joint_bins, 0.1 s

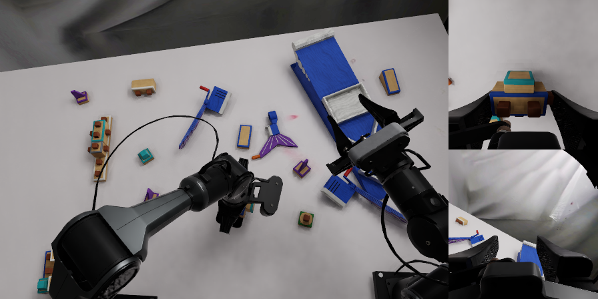R joints 24 49 -21 18 -21 -36, 293 -184 296, 93 35 -9, 35 -87 33, 55. L joints -44 110 -66 0 51 59, 223 29 53, 3 -3 -100, -94 35 -3, 74. Camera -4 -1 843, 42 6 -91, -8 -99 -10

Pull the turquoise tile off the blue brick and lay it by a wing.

131 127 130 124 129 131 137 134 115 140 119 118 142 86
